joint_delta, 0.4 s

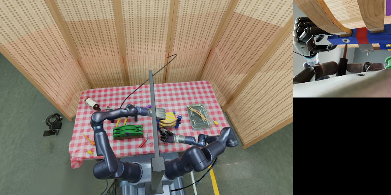R joints 25 -75 13 -96 43 -28 359, 302 -89 164, 65 62 44, 19 43 -88, 14, tips -9 94 113, -27 109 145, -30 76 98, -43 78 82, -58 81 72. L joints -81 -77 -43 -83 -125 24 -119, 372 -76 206, 0 13 -99, 6 -99 -13, 26, tips -3 91 117, 15 113 147, 17 78 90, 32 83 76, 51 85 69. Camera -151 23 1282, 56 -2 -83, -7 -100 -2

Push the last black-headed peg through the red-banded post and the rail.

R556493435534564418500486t500500500i500500500l500500500 L501498500500500502502474t500500500i500500500
